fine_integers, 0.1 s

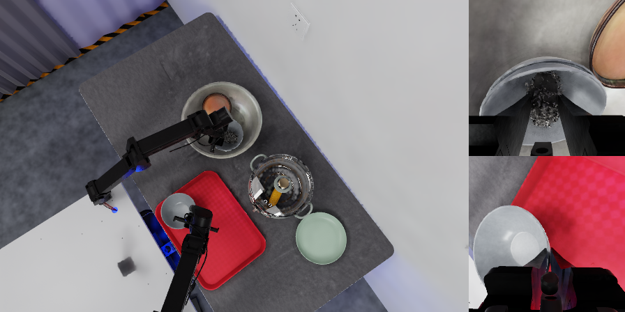R 276 15 61, 8 48 -87, 58 -74 -35, 4. L 555 224 58, 27 -9 -96, 76 63 15, 33. Camera 394 -107 1300, 11 18 -98, 82 -57 -1
27618,1500,6150,-25520,-7913,-3100,437,55500,22431,5769,12434,25729,493,3329

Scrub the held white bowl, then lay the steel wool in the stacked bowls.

27421,1518,5650,-25534,-7885,-2954,2588,55615,22322,6097,12387,25623,501,4970
